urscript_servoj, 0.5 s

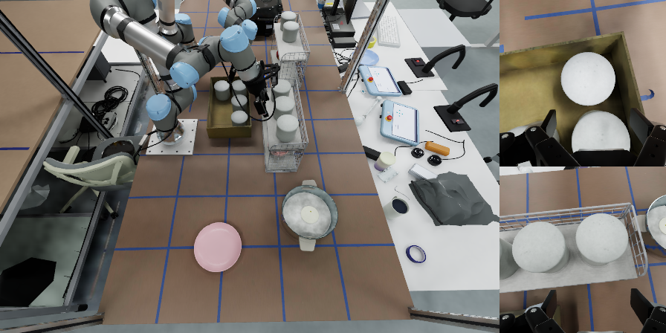R joints 56 -104 112 -118 -78 -27, 498 -484 337, 37 -3 -93, -8 -100 0, 87. L joints -125 -110 -95 -85 81 155, 316 -59 145, -37 6 -93, 15 99 0, 87. Camera 427 -1134 1008, 0 49 -87, 100 -1 -1
servoj([0.9791, -1.8106, 1.9465, -2.0589, -1.3656, -0.4790]) # right
rq_move(1) # right
servoj([-2.1732, -1.9138, -1.6634, -1.4754, 1.4138, 2.7087]) # left
rq_move(1) # left

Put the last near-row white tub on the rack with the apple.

rq_move(0) # right
servoj([-2.1890, -1.9135, -1.6768, -1.4657, 1.4207, 2.7270]) # left
rq_move(0) # left
